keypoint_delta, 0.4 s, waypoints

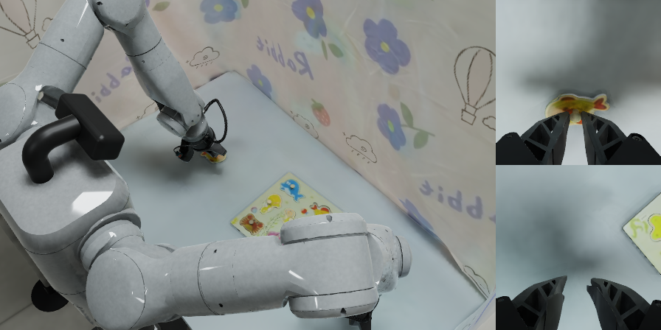R 221 1039 413, -1 100 0, -2 0 100, 27. L -101 1093 898, 22 93 29, -79 0 61, 11. Camera 1112, 0 79 62, 100 0 0

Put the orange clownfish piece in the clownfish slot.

R500500500500500495500500504 L501484499511500494493499507
